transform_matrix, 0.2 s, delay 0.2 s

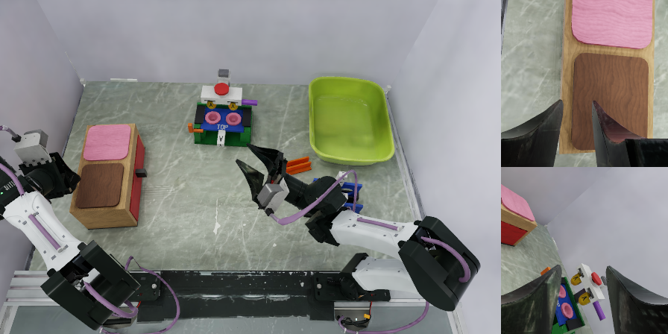R 238 -14 290, 36 88 30, 43 -44 79, 46. L 233 427 184, 79 -4 -61, 11 -97 20, 31. Camera -178 0 946, 51 -3 -86, -1 -100 4
right matrix: -0.826 0.430 0.364 0.238 0.159 -0.442 0.883 -0.014 0.541 0.787 0.297 0.290; gripper: 0.046
left matrix: 0.601 0.108 0.792 0.233 0.227 -0.973 -0.039 0.427 0.766 0.203 -0.609 0.184; gripper: 0.031

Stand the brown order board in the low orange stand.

right matrix: -0.948 0.267 0.173 0.242 0.086 -0.310 0.947 0.033 0.306 0.912 0.271 0.300
left matrix: 0.570 0.071 0.818 0.237 0.200 -0.978 -0.054 0.427 0.797 0.194 -0.572 0.190; gripper: 0.030
